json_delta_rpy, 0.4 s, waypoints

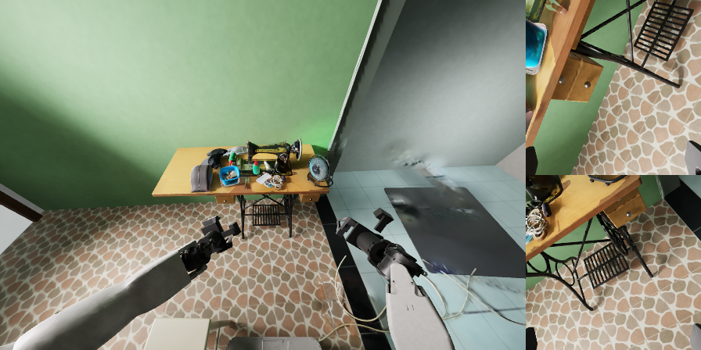R 446 -248 242, 79 0 -61, -32 -85 -42, 89. L 503 227 127, 76 -16 -63, -62 -44 -65, 89. Base. Camera 156 61 788, 71 0 -70, 0 -100 0

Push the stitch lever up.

{"left": {"position": {"x": 44.8, "y": 17.8, "z": 12.3}, "rotation": {"roll": -16.8, "pitch": 14.6, "yaw": 10.5}}}
